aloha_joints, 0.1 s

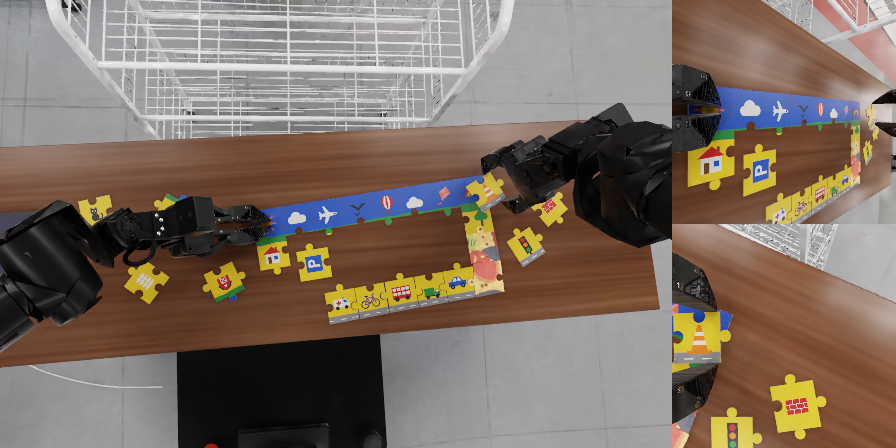R joints -111 -45 161 -85 158 8 -35, 451 -396 88, 2 0 -100, -89 -45 -2, 52. L joints 137 134 102 -93 33 14 -32, 411 4 58, 8 -78 -63, -99 -10 -1, 6. Camera 301 -30 929, 12 -10 -99, -7 -99 9
[2.388, 2.345, 1.772, -1.630, 0.581, 0.237, -0.561, 0.06, -1.936, -0.780, 2.807, -1.480, 2.755, 0.132, -0.619, 0.53]

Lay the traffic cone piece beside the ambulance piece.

[2.388, 2.342, 1.766, -1.633, 0.580, 0.254, -0.560, 0.05, -2.015, -0.767, 2.805, -1.782, 2.659, -0.146, -0.566, 0.42]
